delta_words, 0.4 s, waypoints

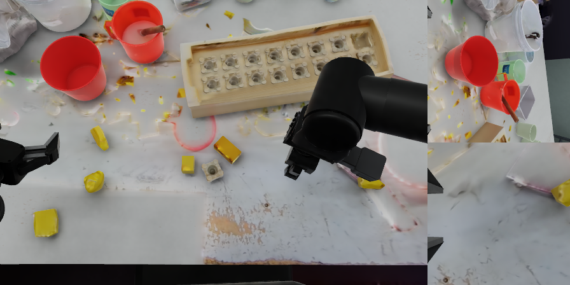R 174 787 173, 0 100 0, -41 0 -91, 51. L -339 650 209, 19 57 80, 97 4 -25, 107. Camera 857, -1 97 26, 100 1 0

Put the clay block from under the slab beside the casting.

R right 162 up 3 near 41 ccw 20 open 4
